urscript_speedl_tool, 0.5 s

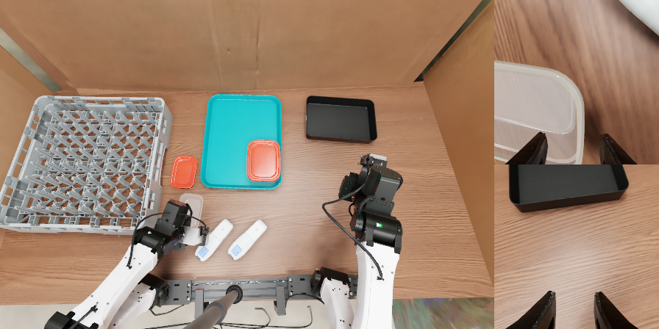R 300 710 243, 20 70 69, 97 -2 -26, 21. L -218 900 131, 3 96 28, -13 28 -95, 34. Camera 945, -1 93 37, 100 1 0

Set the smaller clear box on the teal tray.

speedl(in_tool([0.000, 0.000, 0.000, 0.00, 0.00, 0.00]), a=5) # right
rq_move(195) # right
speedl(in_tool([0.000, 0.008, 0.023, 0.00, 0.00, 0.00]), a=5) # left
rq_move(162) # left
